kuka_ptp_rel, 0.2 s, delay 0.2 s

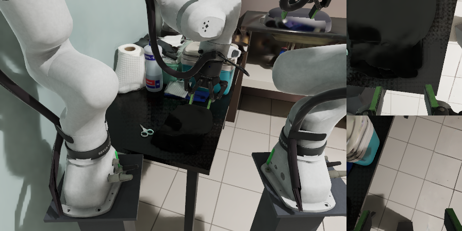R joints -4 -62 -7 -161 -3 125 -6, 345 -364 394, 45 0 -90, 0 -100 0, 91. L joints -38 -13 -27 -151 -3 131 -44, 171 -29 161, -2 16 -99, -26 -95 -15, 55. Camera -530 81 613, 81 -2 -58, -2 -100 0

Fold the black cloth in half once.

L: GRIP(54.7)
